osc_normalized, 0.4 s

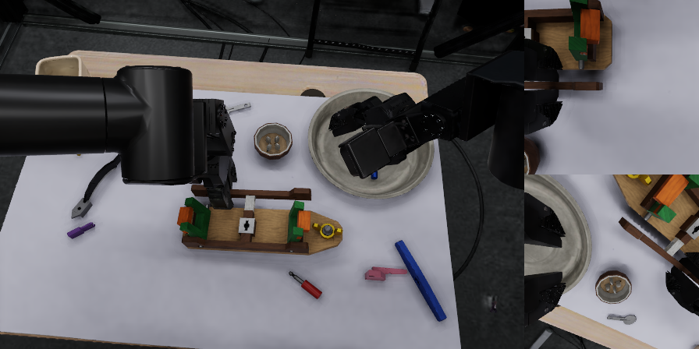R 512 -94 117, 25 39 -88, 74 51 44, 32. L 430 103 64, -1 -14 -99, 100 -2 0, 10. Camera 155 21 759, 41 3 -91, 7 -100 0

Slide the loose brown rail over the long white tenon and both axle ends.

[0.000, 0.000, 0.000, 0.000, 0.000, 0.000, 0.23, -0.027, 0.000, -0.002, 0.000, 0.000, 0.000, 1.00]
